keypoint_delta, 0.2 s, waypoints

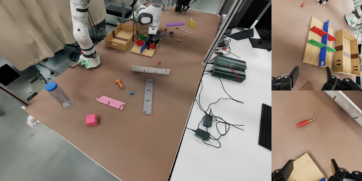R 138 712 1010, 0 100 -2, -84 -1 -54, 80. L 425 554 1412, -64 71 -30, -77 -61 20, 60. Camera 858, -2 81 59, 100 2 0

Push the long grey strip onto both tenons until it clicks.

R486496419504498494499502520 L500500500504503499497497501
